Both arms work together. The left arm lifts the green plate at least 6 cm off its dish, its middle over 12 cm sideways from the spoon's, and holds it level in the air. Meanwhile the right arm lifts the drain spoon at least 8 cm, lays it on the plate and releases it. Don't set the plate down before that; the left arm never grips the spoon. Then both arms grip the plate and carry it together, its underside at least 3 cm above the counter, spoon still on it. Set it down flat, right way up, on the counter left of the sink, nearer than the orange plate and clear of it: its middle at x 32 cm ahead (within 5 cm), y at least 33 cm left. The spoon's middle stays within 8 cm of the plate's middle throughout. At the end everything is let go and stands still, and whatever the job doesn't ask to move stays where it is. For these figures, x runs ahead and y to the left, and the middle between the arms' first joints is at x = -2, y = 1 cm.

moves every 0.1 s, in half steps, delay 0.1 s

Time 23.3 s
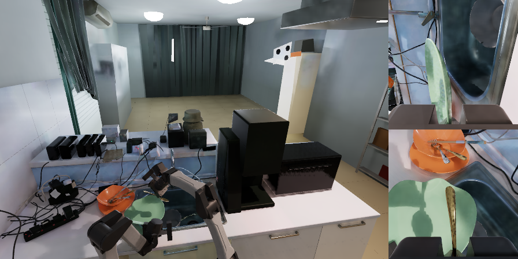C522 R446704485449575541550487586005 L432727461483533593505594467004

R450514491510526497496
R458510500511524498496
R481502506509520499496
R487502512508516501496
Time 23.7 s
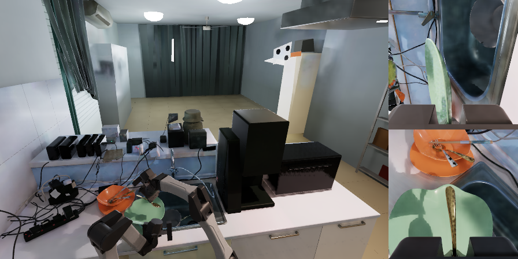C522 R436708481454576547556483581005 L432727461483533593505594467004

R491502514508514501496
R489506513508512503496
R485508507508510503496
R486506504506508502496
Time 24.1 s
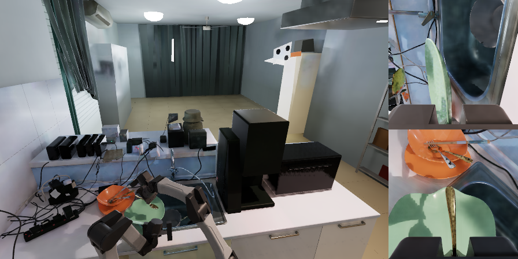C522 R433711481456574551560482578005 L432727461483533593505594467004

R492506504506508500496
R496510505504508499496
R497510508504506499496
R497512508503506499496
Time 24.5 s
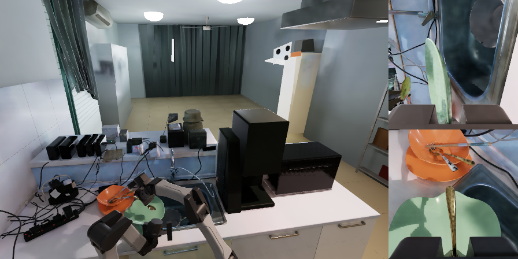C522 R430712481456573553561481577005 L432727461483533593505594467004

R500512506503506497496
R502508505503506497496
R505500504
R504492506
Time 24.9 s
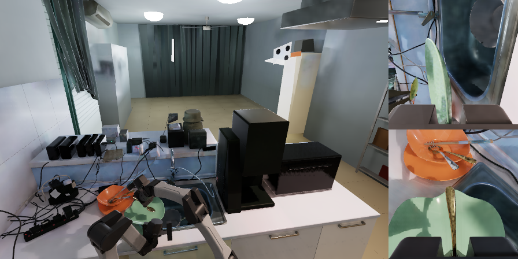C522 R429714481458573553561480576005 L432727461483533593505594467004

R506490506
R508490507
R507492505
R505492504
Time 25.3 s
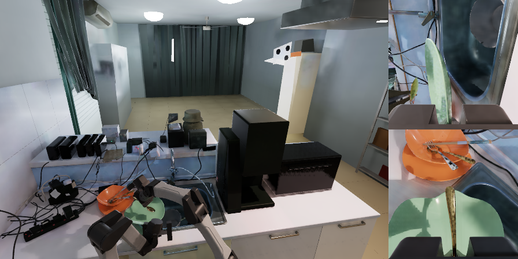C522 R429714481458573554562479576005 L432727461483533593505594467004

R504492501
R504494501
R502494501
R502494501
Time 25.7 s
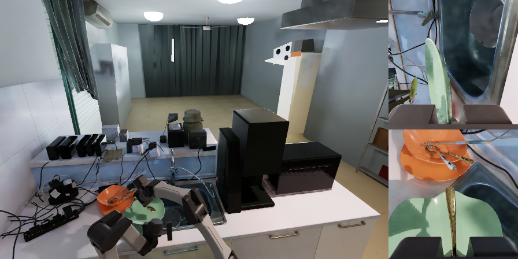C522 R430714481459573555563479575005 L432727461483533593505594467004

R502494501
R502494501
R502494501
R502494501
R502494501
R503494499
R503494499
R501496498
R501502498
R501508498
R501526496
R502542494498498499496
R505550493
R499544496
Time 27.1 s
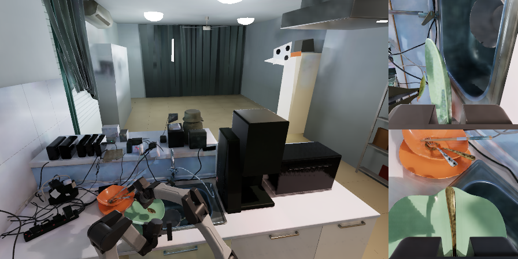C522 R430719481460573555563479575005 L432727461483533593505594467004

R496532499
R494520500502496505496
R494510500502496505496
R494506498
